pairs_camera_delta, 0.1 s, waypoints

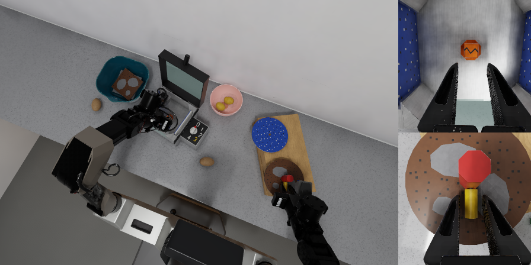R 320 201 738, 10 -45 89, 99 16 -3, 26. L -142 -66 822, 27 -17 95, 83 54 -14, 32. Camera 907, 0 -24 -97

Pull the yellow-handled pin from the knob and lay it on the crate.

R: position x=+0 y=+0 z=-1 rotation rx=-0.4 ry=+0.2 rz=-0.8 grip=-17 | L: position x=+0 y=+0 z=+0 rotation rx=+0.1 ry=+0.2 rz=+0.5 grip=+1
